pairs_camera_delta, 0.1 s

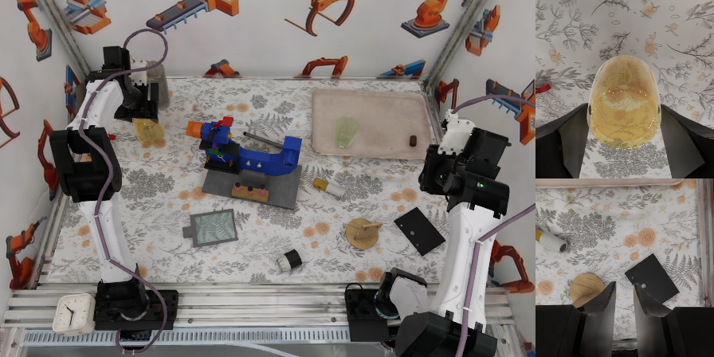R 363 -2 838, 4 -27 96, 100 8 -2, 17. L -360 -176 1069, 0 1 100, 100 1 0, 68. Camera 954, 2 -49 -87

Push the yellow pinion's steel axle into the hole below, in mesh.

R: position x=+0 y=+0 z=+0 rotation rx=+0.0 ry=+0.0 rz=-0.1 grip=-1 | L: position x=-4 y=-8 z=+16 rotation rx=+1.9 ry=-1.0 rz=-0.7 grip=-41
